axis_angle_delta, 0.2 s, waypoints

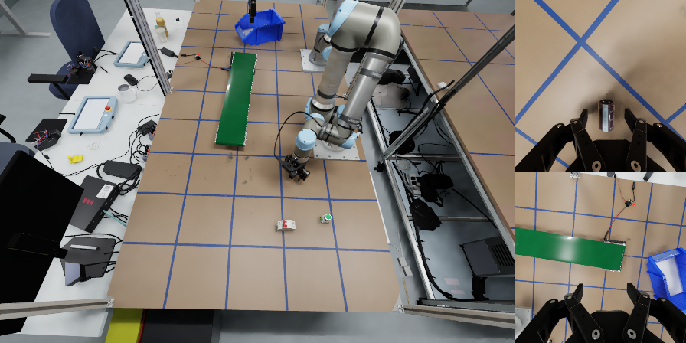R 494 -206 352, 6 -1 -100, 11 -99 1, 87. L 245 598 17, 0 0 -100, 69 -73 0, 74. Camera 465 1135 1015, -2 -48 -88, -100 -1 4

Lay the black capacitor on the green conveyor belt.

left position: 0.0 0.1 0.1; gripper: 3.3
